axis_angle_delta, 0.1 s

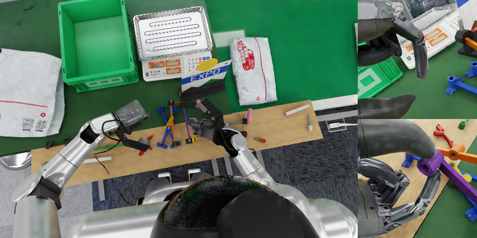R 341 -56 107, 2 100 2, 39 1 -92, 17, tips 64 142 99, 66 141 131, 26 100 80, 23 99 84, 8 124 87. L 358 131 127, 10 -24 -96, -53 81 -26, 18, tips 38 -135 107, 22 -134 144, -11 -109 87, -17 -111 85, -26 -133 88. Camera 155 10 1008, 22 -3 -98, -13 -99 0

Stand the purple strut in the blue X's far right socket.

right position: 0.5 0.4 -0.5; rotation: -0.82 0.10 -0.56 1.2; gripper: 0.0; thumb: 0.0 0.0 0.0
left position: 0.0 -0.2 0.0; rotation: -0.58 -0.30 -0.76 0.2; gripper: 2.2; thumb: 0.0 0.0 0.0; index: 0.0 0.1 0.0
